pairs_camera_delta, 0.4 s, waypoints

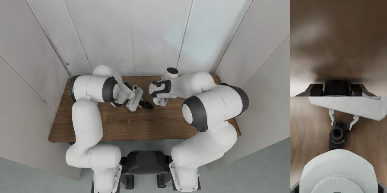R 113 7 1106, -17 56 81, 2 -82 57, 71. L -28 59 1200, 69 59 43, 32 -77 55, 34. Camera 1036, 1 -57 -82

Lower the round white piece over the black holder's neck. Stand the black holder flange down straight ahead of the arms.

R: position x=-11 y=+4 z=-2 rotation rx=+0.1 ry=+0.5 rz=+1.6 grip=-41 | L: position x=+0 y=+0 z=+4 rotation rx=+0.2 ry=+0.2 rz=-0.1 grip=-34
